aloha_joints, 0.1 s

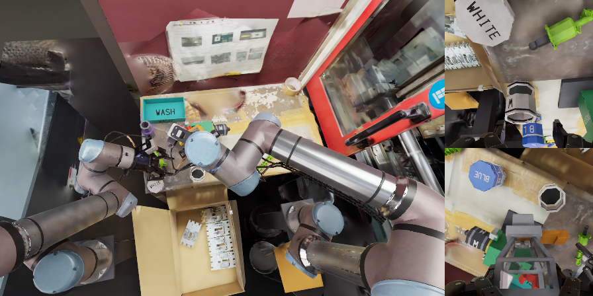R joints 136 -90 106 -122 -108 20, 337 -22 270, 41 -2 -91, -37 91 -19, 68. L joints 44 -79 142 -188 -127 41, 303 98 121, -12 -75 -65, 99 -15 0, 60. Camera 63 10 982, 32 -15 -94, -17 -98 10
[0.769, -1.384, 2.475, -3.273, -2.214, 0.723, 0.69, 2.378, -1.569, 1.855, -2.133, -1.881, 0.352, 0.78]

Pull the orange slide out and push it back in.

[0.730, -1.323, 2.496, -3.373, -2.200, 0.696, 0.69, 2.704, -1.457, 2.075, -2.494, -2.403, 1.004, 0.31]
